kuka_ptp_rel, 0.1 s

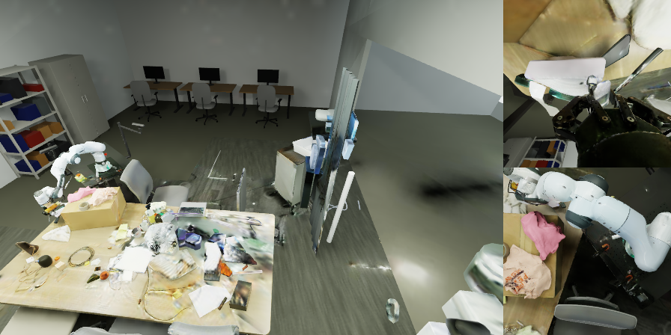R joints -61 69 -5 -65 -8 128 102, 672 266 111, 1 -23 -97, 94 33 -7, 40. Camera 523 3082 1971, -60 -56 -57, -68 73 0

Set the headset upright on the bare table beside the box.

PTP_REL {A1 0.00, A2 0.04, A3 0.00, A4 0.11, A5 0.01, A6 -0.06, A7 -0.01}
GRIP(0.2)
